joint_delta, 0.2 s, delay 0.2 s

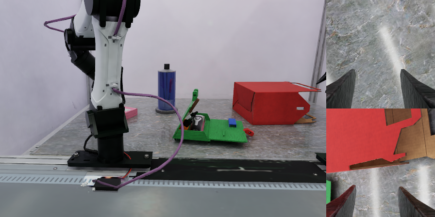R joints -36 82 55 -31 -49 3, 317 -372 155, 72 42 -56, -9 -74 -67, 40. L joints 33 72 45 -44 45 41, 246 340 106, 57 -48 -67, -38 -87 31, 43. Camera -551 157 300, 96 4 -26, 4 -100 0

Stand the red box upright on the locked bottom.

R449532404658332602499 L575556456650556615501
